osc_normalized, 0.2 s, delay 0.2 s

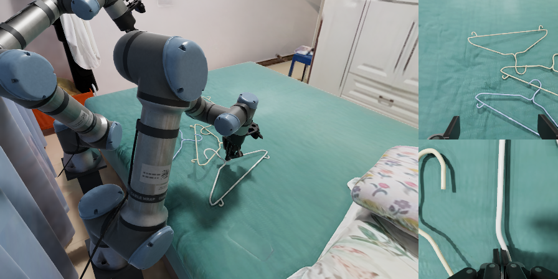R 536 -107 36, -8 22 -97, -7 -97 -21, 5. L 373 308 432, 47 1 -88, -1 -100 -1, 88. Camera -20 -804 745, 45 69 -57, 84 -55 0

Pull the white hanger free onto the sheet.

[0.000, -0.001, 0.062, -0.003, 0.000, 0.000, 1.00, 0.000, 0.000, 0.000, 0.000, 0.000, 0.000, -1.00]
